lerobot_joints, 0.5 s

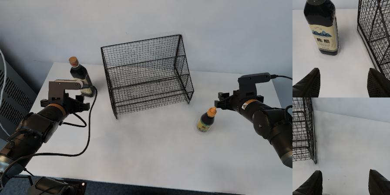R joints 7 65 -46 0 25 -5, 336 -249 245, 74 11 -66, 19 -98 5, 46. L joints -12 53 -38 19 30 -25, 284 278 245, 77 5 -63, 2 -100 -6, 46. Camera -36 1 789, 53 5 -85, 8 -100 0
{"right_j1.pos": 7.2, "right_j2.pos": 65.0, "right_j3.pos": -46.4, "right_j4.pos": -0.2, "right_j5.pos": 25.5, "right_j6.pos": -4.7, "right_grip.pos": 46, "left_j1.pos": -11.5, "left_j2.pos": 52.9, "left_j3.pos": -38.0, "left_j4.pos": 19.4, "left_j5.pos": 29.6, "left_j6.pos": -24.6, "left_grip.pos": 46}

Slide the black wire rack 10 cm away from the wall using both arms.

{"right_j1.pos": 12.1, "right_j2.pos": 83.3, "right_j3.pos": -65.3, "right_j4.pos": -1.5, "right_j5.pos": 33.2, "right_j6.pos": -2.0, "right_grip.pos": 45, "left_j1.pos": -19.5, "left_j2.pos": 68.5, "left_j3.pos": -48.3, "left_j4.pos": 30.7, "left_j5.pos": 34.7, "left_j6.pos": -46.0, "left_grip.pos": 45}
